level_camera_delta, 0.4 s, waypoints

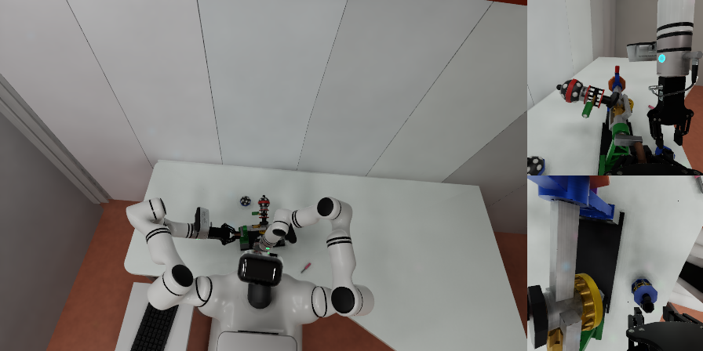R 4 1333 386, -26 96 -7, 28 0 -96, 37. L -79 1276 459, 87 49 10, 11 0 -99, 12. Camera 1423, 2 86 51, 100 -3 0

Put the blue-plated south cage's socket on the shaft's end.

R492534496500499499499 L500500500500500500488
